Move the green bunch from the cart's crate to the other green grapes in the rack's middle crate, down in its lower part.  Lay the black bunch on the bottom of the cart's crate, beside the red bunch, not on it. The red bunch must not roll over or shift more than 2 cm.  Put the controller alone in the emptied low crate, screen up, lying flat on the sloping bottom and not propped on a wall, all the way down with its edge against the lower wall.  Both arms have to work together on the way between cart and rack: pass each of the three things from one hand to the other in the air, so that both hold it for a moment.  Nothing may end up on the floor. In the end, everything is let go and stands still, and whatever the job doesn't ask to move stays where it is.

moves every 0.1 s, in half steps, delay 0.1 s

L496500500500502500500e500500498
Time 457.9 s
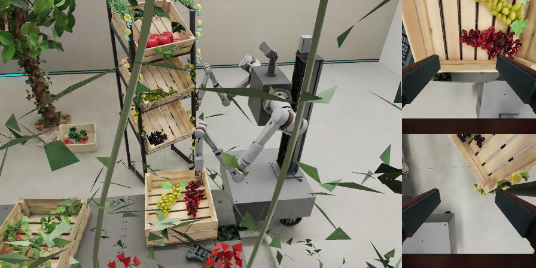C534 R492795761471596497494501600078e553792788 L499793555496600501486499599079e553781558

R500496504 L488504501498510502500e501498494
R500496504 L475508503498520504500e499498488
R500498504 L463512506498528504500e498494482
R500498504 L453514505495536506500e497492475
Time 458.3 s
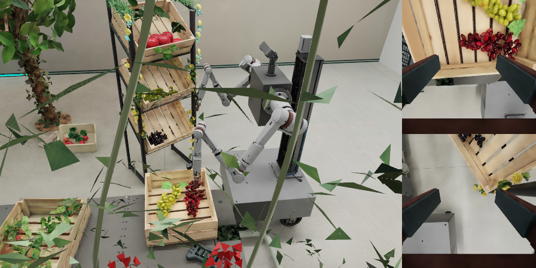C534 R492795761471596497494501600078e553792788 L493794556494600501499499600079e553780555

L445518506495544508500e497488470
L441522510495548508500e498486464
L439528509493552505500e496484461
L439532509493556505500e496482459
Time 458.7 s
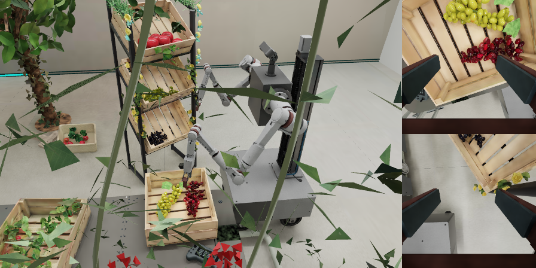C534 R492795761471596497494501600078e553792788 L480799558488599501535504593079e553777548

L438538511495558508500e499480456
L443544510493558507500e501480454
L447550506493558505500e501476454
L451552503493558505500e501474454
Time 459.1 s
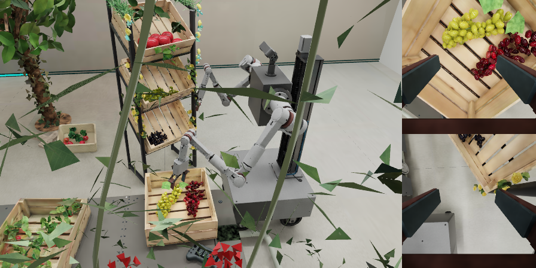C534 R492795761471596497494501600078e553792788 L465809561482598505576511564079e552772537

L456554497493556505500e503474454
L462558494493552505500e503474456
L467558486495548506500e505474456
L472558479495546506500e507474458
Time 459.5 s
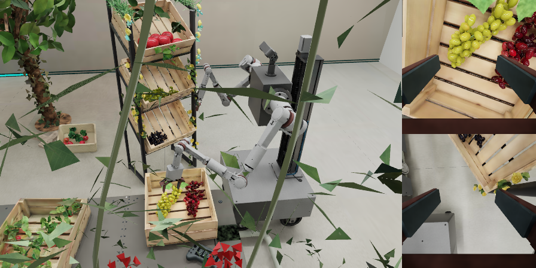C534 R492795761471596497494501600078e553792788 L457819561480598509593516534079e553767529

L477556473493542505500e506476462
L481552472493536505500e506476464
L483546470495532508500e507478469
L488540466495528506500e507482473
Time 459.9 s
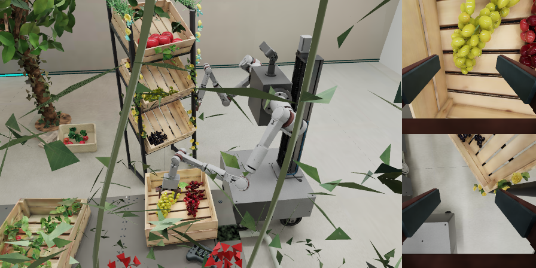C534 R492795761471596497494501600078e553792788 L452829556477597512597523505079e554762522

L493536469494522503500e504484478
L493528473496516504500e504486482
L496520479498512504500e504490486
L500514486498508502500e503496492
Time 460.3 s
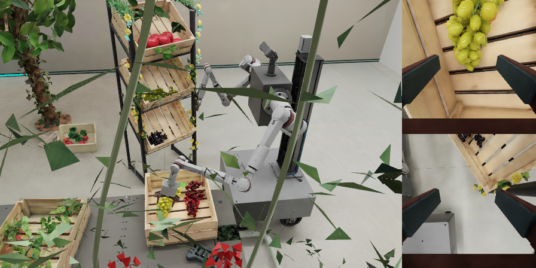C534 R492795761471596497494501600078e553792788 L450835550475596512596526492079e555759518

L502508496e500498498
hold
hold
hold
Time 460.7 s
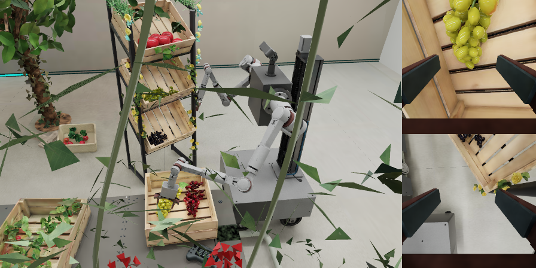C534 R492795761471596497494501600078e553792788 L450836550475596512596526491079e555759517

hold
L496512502
L492522503498498500500
L492528503
L491528505
L494526503500498500500
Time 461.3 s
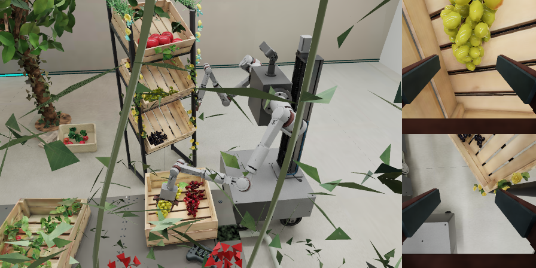C534 R492795761471596497494501600078e553792788 L449841550475596511596526492079e554760519

L494524503
L496522504
L496520504
L498518502
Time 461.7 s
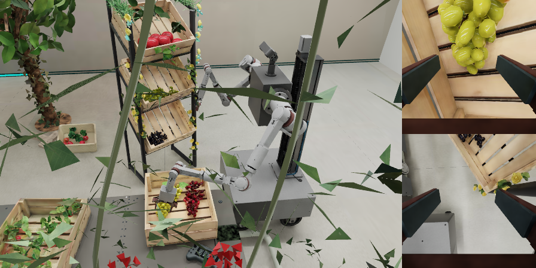C534 R492795761471596497494501600078e553792788 L447845550475596511596526493079e553761522

L498516502
L498514502
L498514502
L498512502
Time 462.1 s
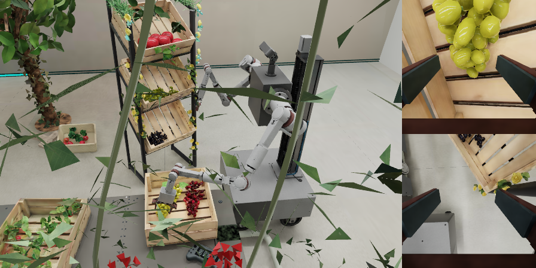C534 R492795761471596497494501600078e553792788 L446847550475596511596526493079e552762523

L498510502
L498510502
L498510502
L498508502
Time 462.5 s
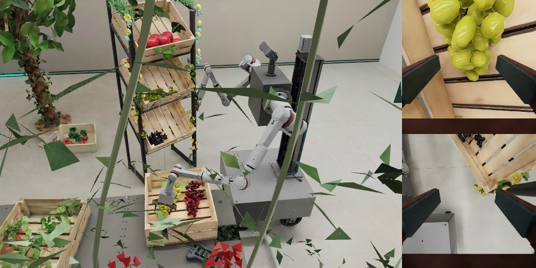C534 R492795761471596497494501600078e553792788 L446850551475596511596526493079e552763524

L498506500
L500506500
L500506502
L500506502
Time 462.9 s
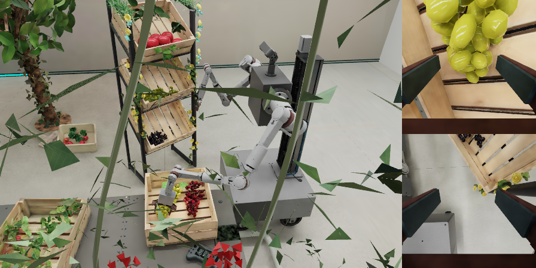C534 R492795761471596497494501600078e553792788 L445851551475596511596526493079e551763525

L500506502
L500506500
L498506500
L498506500
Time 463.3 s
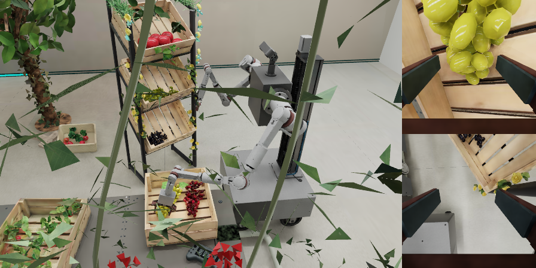C534 R492795761471596497494501600078e553792788 L445852551475596511596526493079e551763525

L500504502
L500506502
L500506500
L500506500
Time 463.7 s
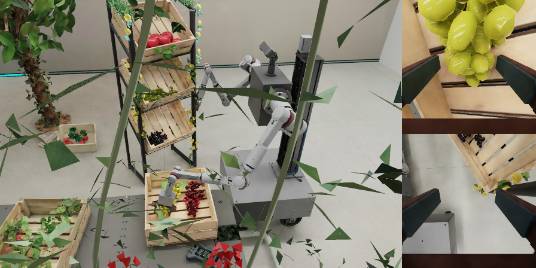C534 R492795761471596497494501600078e553792788 L445853551475596511596526493079e551763526

L500504500
hold
hold
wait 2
L500502500500500500460
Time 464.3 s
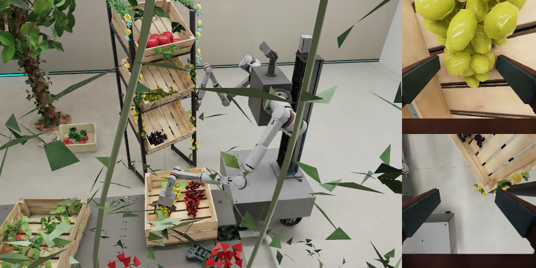C534 R492795761471596497494501600078e553792788 L445853551475596511596526493079e551763526

L500502500500500500460
L500500500500500500460
L500500502500500500460
L500500500500500500460
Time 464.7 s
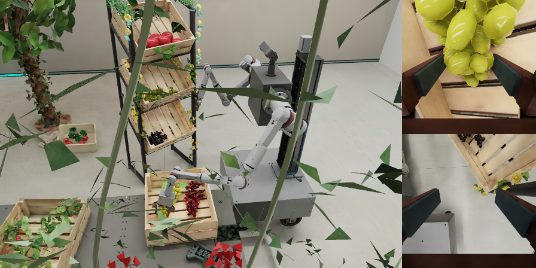C534 R492795761471596497494501600078e553792788 L445853551475596511596526492065e551763526

L500500500500500500460
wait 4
L500472502
L500446504
L497420506
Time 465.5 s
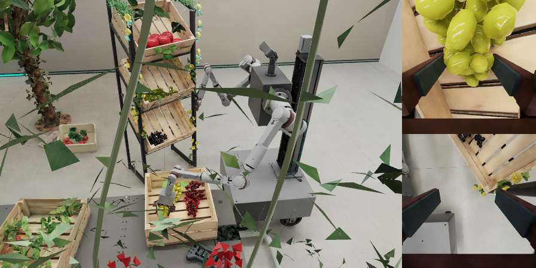C534 R492795761471596497494501600078e553792788 L445849553476596511596525492065e550762525

L495400506
L495392508
L495392506
L495392506
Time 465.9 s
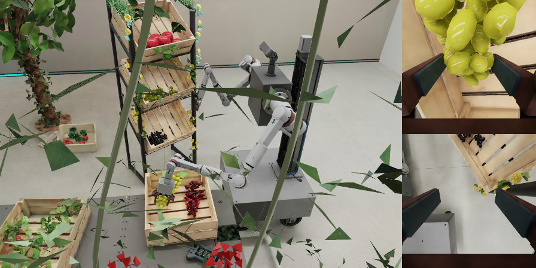C534 R492795761471596497494501600078e553792788 L445828554476596511596525491065e549755521

L495392508
L493392507
L493392507
L496436504
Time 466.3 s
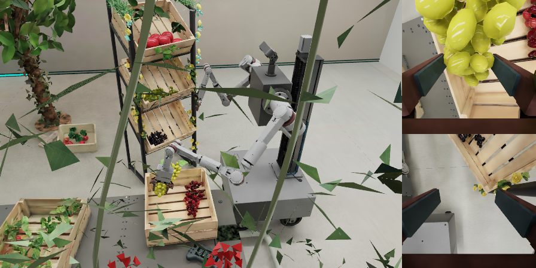C534 R492795761471596497494501600078e553792788 L445805556476596511596525491065e546748519

L496480500
hold
hold
hold
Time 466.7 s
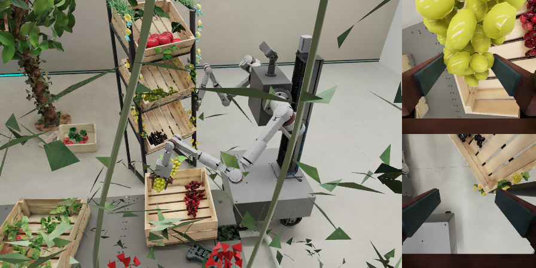C534 R492795761471596497494501600078e553792788 L444803556475596511596526491065e544746519

L503504512498498498490e495504509
L509512547496498496490e485514530
L520518591493496493490e472524557
L528516628489494493490e461532584
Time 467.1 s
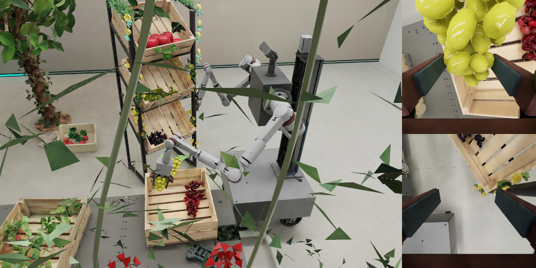C534 R492795761471596497494501600078e553792788 L446804564478597507597523494065e541748526

L535506655485494494490e456534608
L538490667484490498490e456532624
L541476672485488504490e463530633
L542458666489486511490e473524632
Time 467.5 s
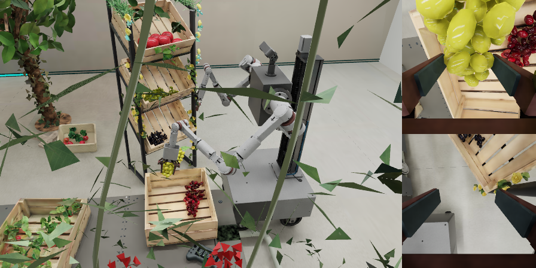C534 R492795761471596497494501600078e553792788 L455804596480598493598520501065e534755548

L542448651492486515490e480516625
L538446627494486515490e488508607
L532452596496488514490e493504584
L520468559499494510490e498502550
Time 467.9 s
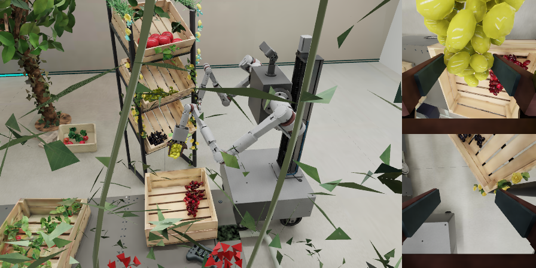C534 R492795761471596497494501600078e553792788 L463793622471594485595531510065e530757569

L508488523e500502518
L502498504
hold
hold
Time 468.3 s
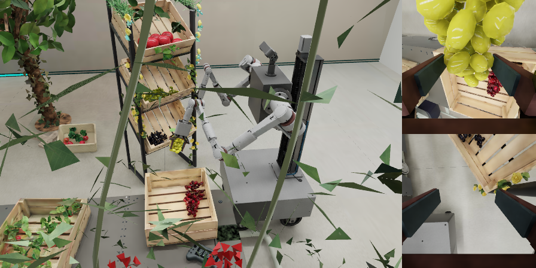C534 R492795761471596497494501600078e550791785 L464791625469594485594533511065e530757574

hold
R491492469502490502500e484498482
R476466391503466508500e443488435
R465428311510440517500e402468387
R470400279517428526500e385446360
R486398301519434528500e402436370
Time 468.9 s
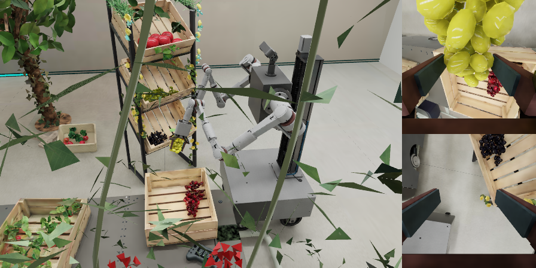C534 R487782729462592492458490590078e538786771 L464791625469594485594533511065e530757574

R498426369514456522500e437450413
R502468446505482509500e474476465
R499492490
R498498500
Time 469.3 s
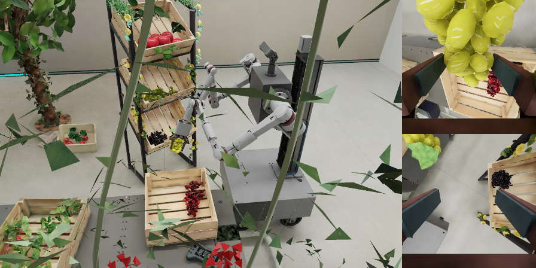C534 R487773712456589490443481580078e528779757 L464791625469594485594533511065e530757574

hold
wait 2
R494504479502492502500e501502492
R480510425507474509500e503502474
R473520362513454513500e505502450
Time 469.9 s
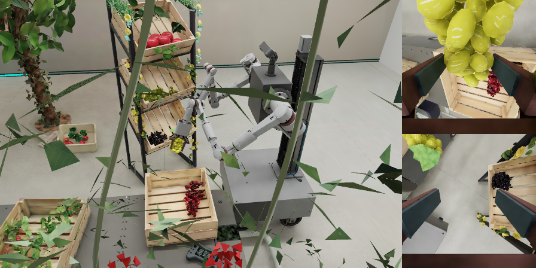C534 R484774705454588488437477574078e528779754 L464791625469594485594533511065e530757574

R478530320516440518500e509502437
R489534310516438520500e513502437
R502532335514448518500e512500445
R506522394509468513500e508500465
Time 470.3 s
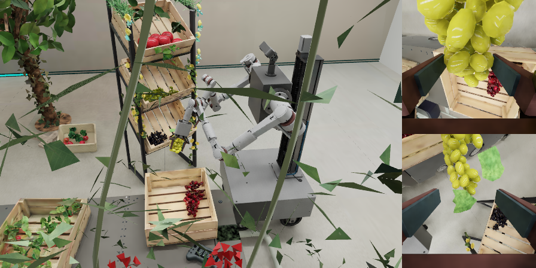C534 R481780666449582475416459537078e530779743 L464791625469594485594533511065e530757574

R505510458503488506500e504500486
R503502492
hold
hold
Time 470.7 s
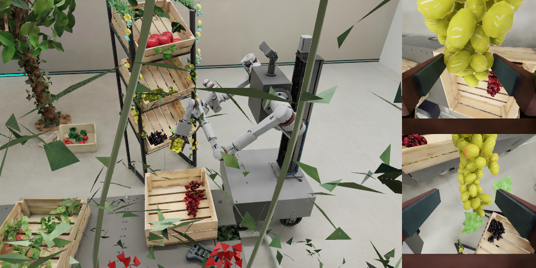C534 R481781663448582475416458534078e531779741 L464791625469594485594533511065e530757574

hold
R492510497
R485518494
R485522494
R487522494
R487522494
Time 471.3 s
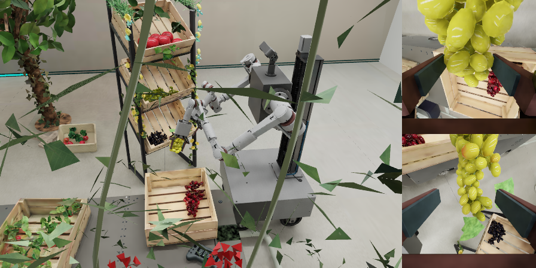C534 R478785661448582475416457534078e531780742 L464791625469594485594533511065e530757574

R487524494500498498500
R487524494
R485524494
R487522492
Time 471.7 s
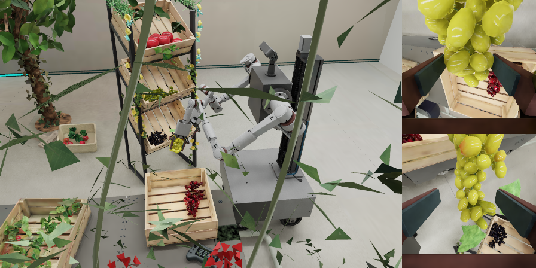C534 R475790660449582474416458533078e532781743 L464791625469594485594533511065e530757574

R489520495
R489518495
R494512497
R496510498
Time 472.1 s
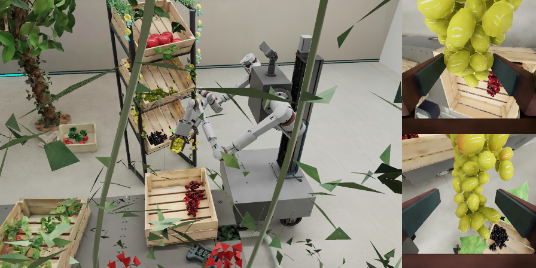C534 R473793659449582474416458533078e533782743 L464791625469594485594533511065e530757574

R494512495
R492514497
R492512497
R494512497
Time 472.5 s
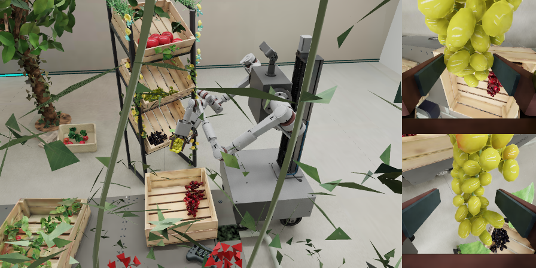C534 R471796658449582474416458533078e534783744 L464791625469594485594533511065e530757574

R494510497
R494510497
R496508498
R496506498
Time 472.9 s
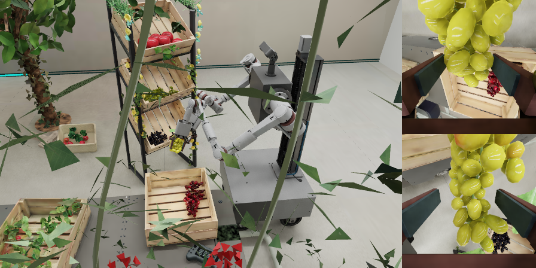C534 R470798657449582474416458533078e534783744 L464791625469594485594533511065e530757574

R496506498
R498506498
R498506500
R496504500
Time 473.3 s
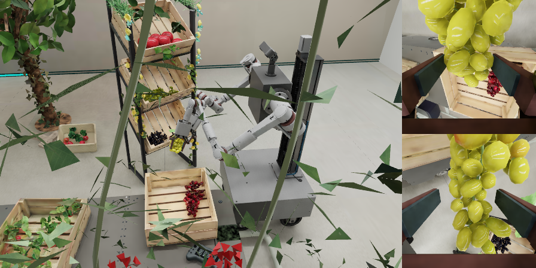C534 R470799657449582474416458533078e534783744 L464791625469594485594533511065e530757574

R498504498
R498504498
R498504498
R498504500
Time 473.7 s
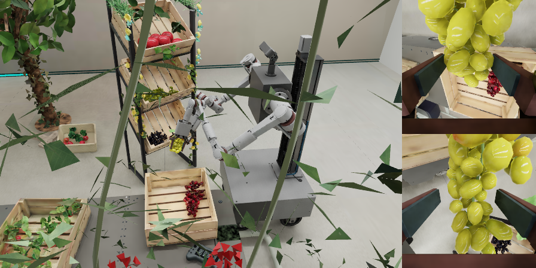C534 R469800657449582474416458533078e534783744 L464791625469594485594533511065e530757574

R498504500
R498504500
R498506498
R496504498
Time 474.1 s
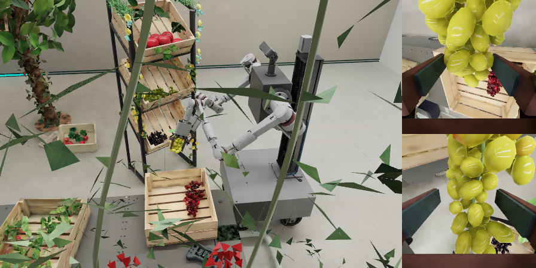C534 R469801657449582474416458533078e535784744 L464791625469594485594533511065e530757574

R498504500
R498504500
hold
hold
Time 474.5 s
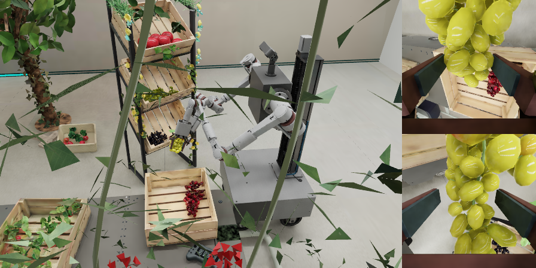C534 R468801656449582474416458533078e535784744 L464791625469594485594533511065e530757574

hold
hold
R500500500500500500460
R500500500500500500460
R500500500500500500460
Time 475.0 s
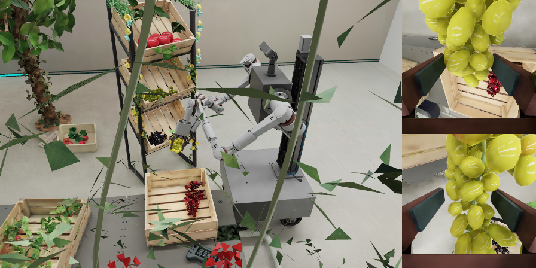C534 R468801656449582474415458532053e535784744 L464791625469594484594533510065e530757574

R500500500500502500460
R500500500500502500460
R500500500500500500460
hold
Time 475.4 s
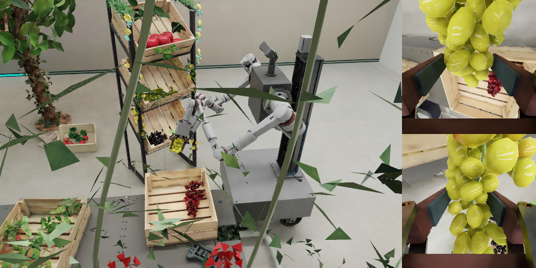C534 R468801656449582474415458532052e535784744 L464791625469594484594533510065e530757574

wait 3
L500500500500500500514
L500500498500500500514
L500500500500500500512
hold
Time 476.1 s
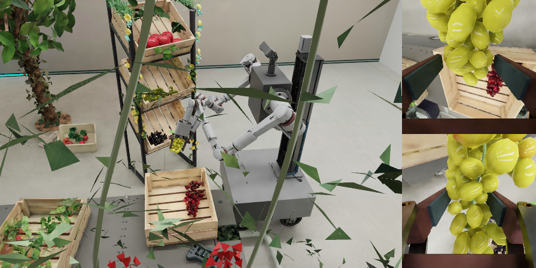C534 R468802657449582475415458533052e535784744 L464791625469594484594533512077e530758574

hold
hold
hold
hold
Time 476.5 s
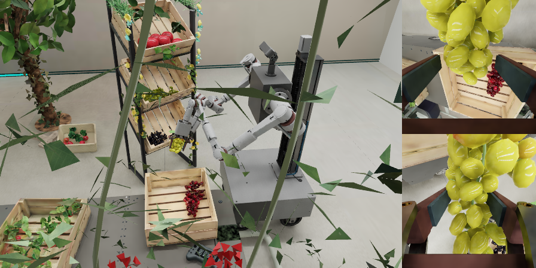C534 R468802657449582475415458533051e535784744 L464791625469594485594533511077e529757574

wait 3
L508474503
L515448508
L523420511
L529404509
L523406478
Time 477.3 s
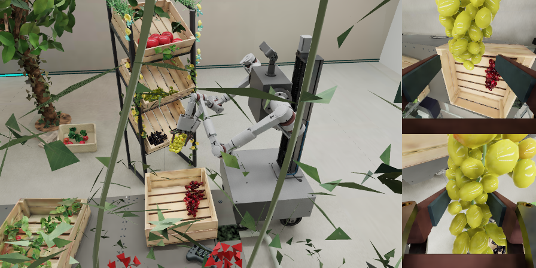C534 R468802657449582475415458533051e535784744 L469777626470594484594532511077e527752575

L518416448
L514426427
L511430421
L505460452
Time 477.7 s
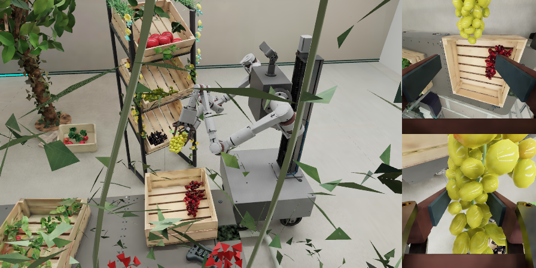C534 R468802657449582475415458533051e535784744 L473760613469594484594532510077e525747573

L499490488
hold
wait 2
R486488517504504502490e494496501
R448456567511512511490e479484510
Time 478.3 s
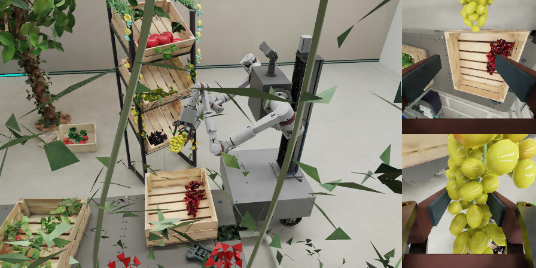C534 R467801658449583477416457533051e533782745 L472758610469594484594533511077e524745570

R405412632520522520490e461472524
R382368694525534525490e446456534
R391332739525546527490e437444543
R420312765523556525490e432434549
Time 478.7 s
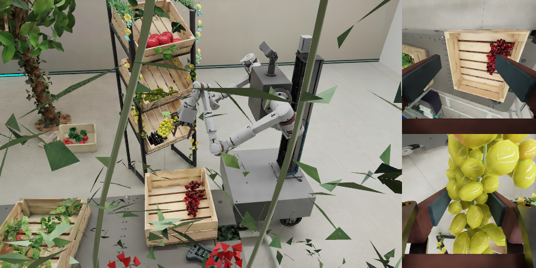C534 R446776697433574505434437541051e524774751 L472758610469594484594533511077e524745570

R460308771518560520490e434426551
R502318754508560517490e440424550
R538346722501556512490e450426549
R555382673493548509490e461434542
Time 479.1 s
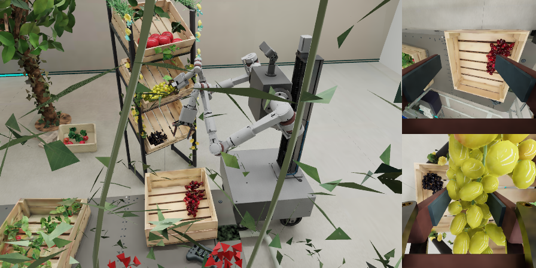C534 R445740751436565542463427558051e512761760 L472758610469594484594533511077e524745570

R551418622491538507490e472450533
R533454568493522505490e484470520
R513482526496508502490e495488508
R503496506
